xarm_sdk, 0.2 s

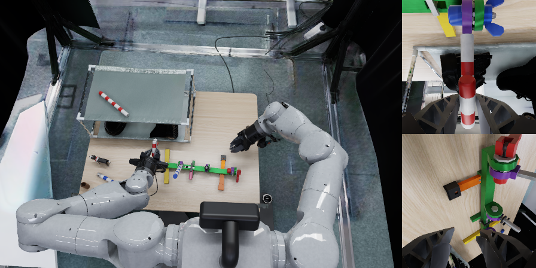R 422 -53 107, -29 65 -70, -85 15 50, 31. L 378 270 146, 81 -4 -58, 6 100 1, 16. Camera -23 53 1304, 38 2 -92, 5 -100 0
right.set_servo_cartesian([421.8, -53.2, 107.2, 144.7, 30.6, -120.1])
right.set_gripper_position(332)
left.set_servo_cartesian([377.6, 270.1, 146.3, 179.0, 54.4, 175.6])
left.set_gripper_position(167)

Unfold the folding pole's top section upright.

right.set_servo_cartesian([422.0, -53.1, 107.3, 144.7, 30.6, -120.1])
right.set_gripper_position(343)
left.set_servo_cartesian([377.1, 269.0, 154.8, 179.0, 45.6, 175.6])
left.set_gripper_position(0)
